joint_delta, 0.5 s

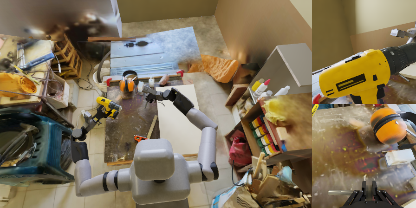R joints 65 22 -68 -66 33 35 33, 606 38 75, 40 60 -69, 90 -40 17, 12. L joints 0 46 -6 -84 -37 -6 -52, 516 319 141, 74 -67 -7, -67 -72 -17, 55. Camera -110 5 1260, 48 -2 -87, -9 -100 -3

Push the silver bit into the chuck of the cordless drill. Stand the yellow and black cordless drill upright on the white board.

R460604591356572612412488 L516474531323537645666459
